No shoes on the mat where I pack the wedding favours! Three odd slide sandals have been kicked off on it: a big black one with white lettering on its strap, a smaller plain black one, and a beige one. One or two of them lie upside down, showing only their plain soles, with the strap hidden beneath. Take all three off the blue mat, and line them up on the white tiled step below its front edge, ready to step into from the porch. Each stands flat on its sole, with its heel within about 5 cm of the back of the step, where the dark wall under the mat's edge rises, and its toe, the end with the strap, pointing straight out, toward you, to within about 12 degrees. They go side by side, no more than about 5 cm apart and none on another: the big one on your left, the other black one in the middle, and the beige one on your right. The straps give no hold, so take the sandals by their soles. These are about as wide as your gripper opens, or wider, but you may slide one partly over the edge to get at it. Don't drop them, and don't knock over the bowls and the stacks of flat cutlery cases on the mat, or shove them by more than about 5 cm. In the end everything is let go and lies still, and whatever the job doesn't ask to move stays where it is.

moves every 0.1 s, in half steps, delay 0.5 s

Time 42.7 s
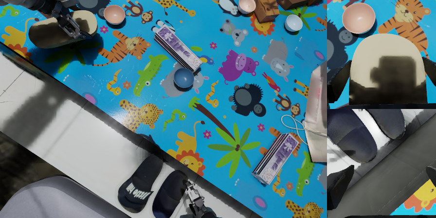C576 R549682215484593534466462586099e577530151 L461656350546586520540500408092e373563264

R487436509503522529500 L532440424493512464490
R483436514504520531500 L533440423491510465490
R484438513501520531500 L530444425492510467490
R484440515501518531500 L533440423491512465490
R482438517501518531500e497494463 L532442424491512465490
R485442514496518531500e497496466 L531442427492512467490
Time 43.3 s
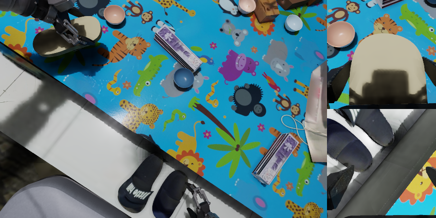C576 R545670215471587539487456589099e578526143 L469645336567573512532486406092e366564259

R481442515498518533500 L530444425492510467490
R480444518496516531500 L532442424491510465490
R483446514494516530500 L534444420490512466490
R483444521495514532500 L535442422491512465490
R483444518493514533500 L534440425491512465490
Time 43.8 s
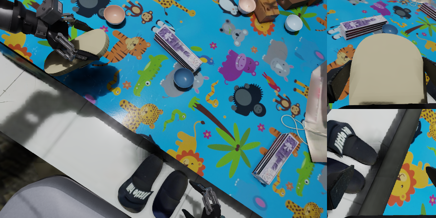C576 R540654219454576546516457589099e578522135 L478630316587549499515471405092e358566251

R483448518492512532500 L534444425491512465490
R478446522492510532500e497512492 L534442425491512465490
R477448523490510533500e497518495 L534442425490512466490
R477448523489510534500 L534442425491512465490
R475454521489508534500 L534440425491512465490
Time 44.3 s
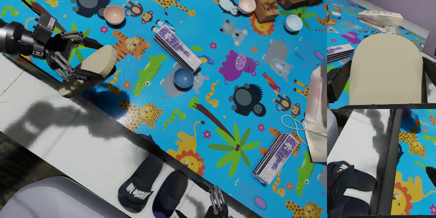C576 R533639224439561550541470586099e578521133 L487615296597519486495462408092e358570244

R473452525489508534500 L533444423490512466490
R474462519488506529500e497522502 L530450433492512469490
R475468516490504525500e494526499 L528458441492510474490
R478472517493504522500 L522464454495508477490
R477476515492502520500 L521464452495508477490
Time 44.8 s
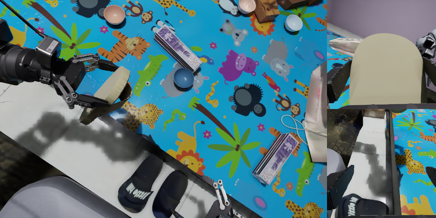C576 R527624230427544552554493584099e578524133 L496599277596486476472460413092e364578237

R477480515492500520500 L520466458494508480490
R478484514492500517500 L518470462496506483490e522510500
R483488511493502514500e497520502 L513476472497504485490e516504506
R489494505496500508500e495516496 L508486480499504491490
R487496506497500509500 L504496492
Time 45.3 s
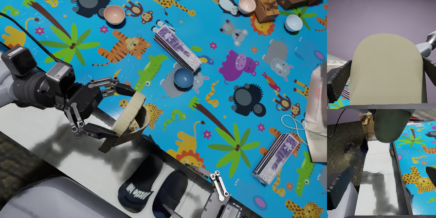C576 R521614235420531552557513581099e577527135 L503588262587462469455463419092e372585232

R485496510495500511500
R481500508493500512500
R486498507495500511500 Le494492516
R487500506496500508500 Le493490519
R489500505496500508500
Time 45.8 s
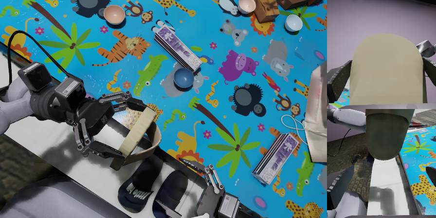C576 R517611238417523551555523580099e577530138 L505583256582453467449466421092e376587231

R487498506496500508500
R491500504497500507500
R494500502
R497504499 Le493494512
R499504498 Le495494511
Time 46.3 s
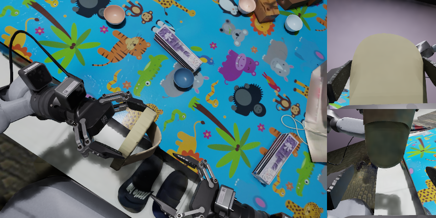C576 R514609240415519550553530579099e576533140 L505582256581452467448466421092e376586233

R499504498
hold
hold
hold
hold
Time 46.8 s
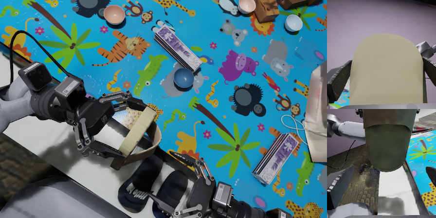C576 R512609241415516550552533579099e576534142 L505583256582452467448466421092e376585234

hold
R477502513
R456504524
R439504528
R444506525
R466504513
R472500511
R472500516
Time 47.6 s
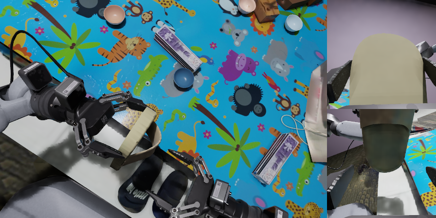C576 R508610244415516550553533578099e576535143 L505583256582452467448466421092e375585234

R470498513e497510502
R479494512e497506499
R487490513
R486490512
R491490511
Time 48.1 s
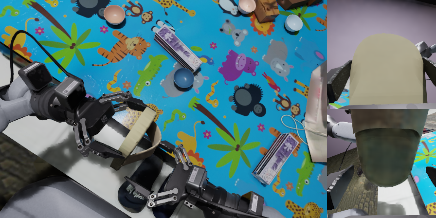C576 R499610250415516550553533578099e575537148 L505583256582452467448466421092e375585234

R492486510
R495482511
R498484508
R502490506
R502496503499502498460
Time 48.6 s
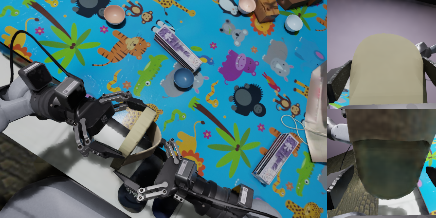C576 R495609252415516550552534578099e575539149 L505583256582452467449466421092e375585234

R501498502499502498460
R502498499500500500460
R503498501500500500460
R503498501502500499460
R502498499502500499460
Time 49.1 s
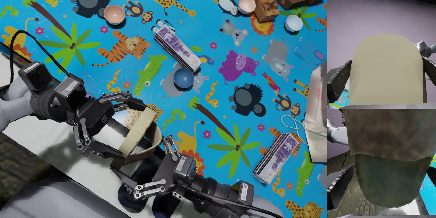C576 R494607254415516550553534578090e575538149 L505583256582452467449466421092e375585234

hold
hold
hold
hold
L500500500498500501514
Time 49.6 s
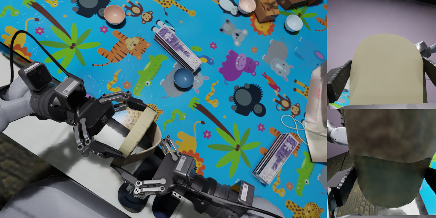C576 R494606254415517550553533578088e575538149 L505582256581452467448466421092e375585235

L500500500498500501509
L500502500498500501508
hold
hold
hold
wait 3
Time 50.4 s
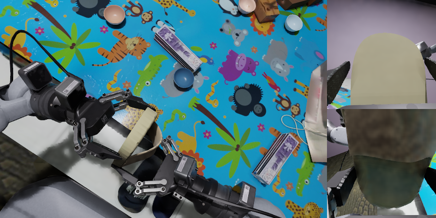C576 R495606254415517550553533578088e575537149 L506582256582453467449466421100e375585235

L493502504
L487504506
L464512521
L444516532
L462516525
R511518491503500491490 L463516524e482484517
R523536480508498480490 L448514527e480480520
R533542474509498477490 L438524536
R524524486506500487490 L463514524
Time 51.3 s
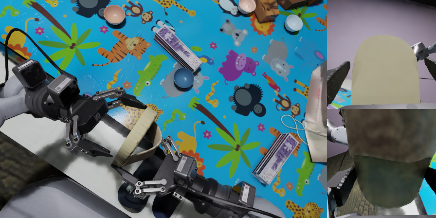C576 R495606254415517550553533578088e575537149 L499584259581452467448466422100e373584235

R528530481508500483490 L464508521500494512500
R536546471513496472490 L451500520500490519500
R535540472509498477490 L452498517501490516500
R532536476509498477490e499498472 L456496512499492517500e432446502
R537544469510494472490e498498468 L449498517500490522500e423432503
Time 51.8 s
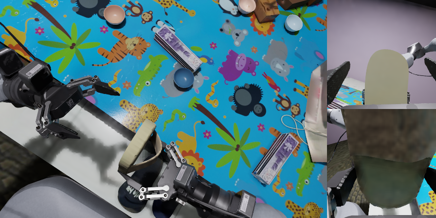C576 R499613250417524550555522580088e576536146 L487588265582453468449465422100e366579238

R531534475508496480490 L454500511500492519500
R531532475510496479490 L456498510499492517500
R537544469511494473490 L449498514499490520500
R531536470507496478490 L455498515499492517500
R530538469507494478490 L456498510499492517500
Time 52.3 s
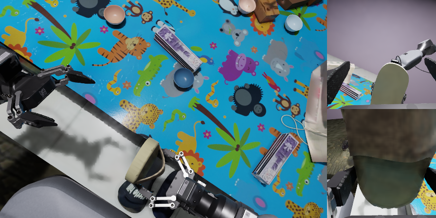C576 R507624242422539549554501584088e576534141 L475589271592468476463457417100e351568237

R535544465510490475490 L448500515499488520500
R531538470506494480490e495504474 L456500512501490516500
R532538469506494480490e494506473 L481500500500498507500
R537542466510490475490 L498500497
R530534473506492480490
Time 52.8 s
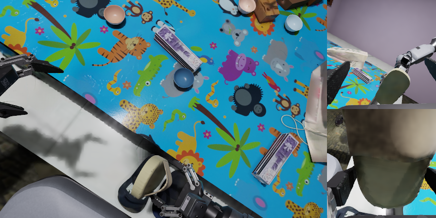C576 R514633236428550549548483586088e576533136 L464589275597483485478451416100e337552237

R532534472506492480490
R536544464507488474490
R530538466504490481490
R530536469504490481490
R536544464507486474490
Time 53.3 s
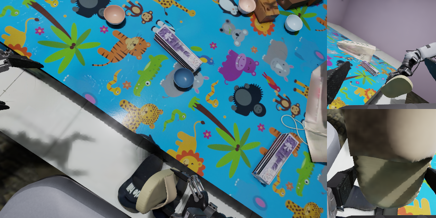C576 R523644228436561547535469588088e575533132 L459589277599490488485450415100e332542238

R530538466503490479490
R530538466501490480490e495506484
R536544464505486475490e495506484
R531536470504490481490
R532536469501488480490
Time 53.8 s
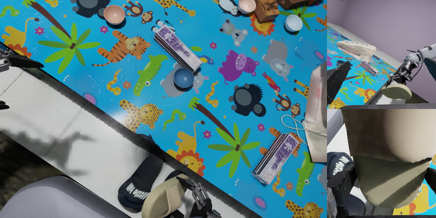C576 R531654221445571544516457589088e575532129 L459589277599490488485450415100e332542238

R539546465502484474490
R530538469501488480490
R527540465500486481490
R535546465502482477490
R528540470501488483490
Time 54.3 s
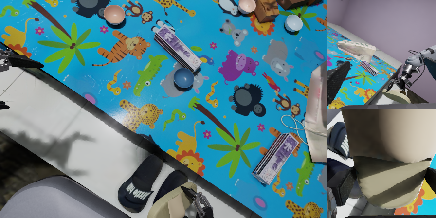C576 R538662214454579541500453589088e574533127 L459589277599490488485450415100e332542238

R527540468498486482490
R536548467499480477490
R527540472498486482490
R527542468498486482490
R534548468497480478490
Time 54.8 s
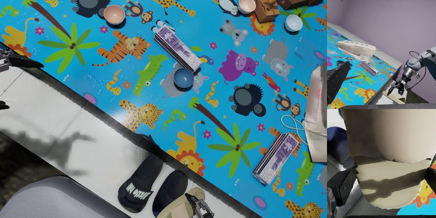C576 R547674205466587537477454586088e574534127 L459589277599490488485450415100e332542238

R527542468496484483490
R527542472496484483490e492522503
R535552470495480477490e490528507
R528542477496486483490
R527542480496484483490
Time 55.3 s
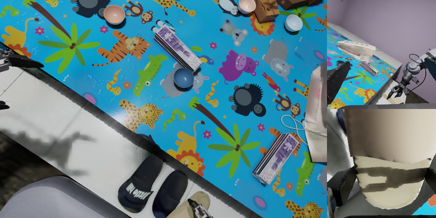C576 R555685199478592531455462581088e573537129 L459589277599490488485450415100e332542238

R537554473495480477490
R526548474493484483490
R525548476492482484490
R536556481491478479490
R526548485493484486490
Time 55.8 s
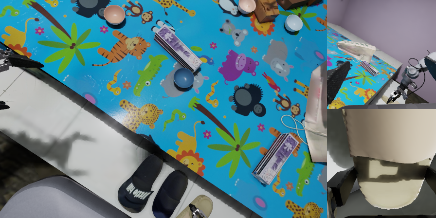C576 R563696193489596526438473574088e572543133 L459589277599490488485450415100e332542238

R525552491492484484490
R532562498490478478490
R520552501492482484490
R518548502496492493490
R525550505
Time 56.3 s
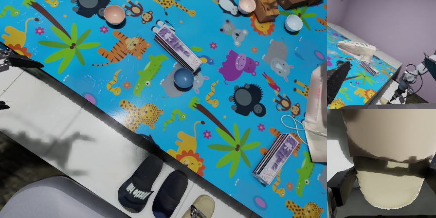C576 R568707190500598520424487564088e569550140 L459589277599490488485450415100e332542238

R519548507
R517536501
R518528498
R513524498
R507522500
